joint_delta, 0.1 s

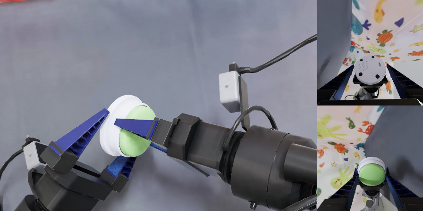R joints -18 -51 36 -120 -50 28 -5, 386 -25 171, 56 69 -46, -30 -35 -89, 77. L joints -7 16 -19 -78 137 44 100, 398 -8 161, 60 -79 11, 30 35 89, 103. Camera 309 -40 754, 17 -4 -98, -28 -96 -1

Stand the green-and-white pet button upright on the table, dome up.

R500500500500500500500488 L518512505488506512502501
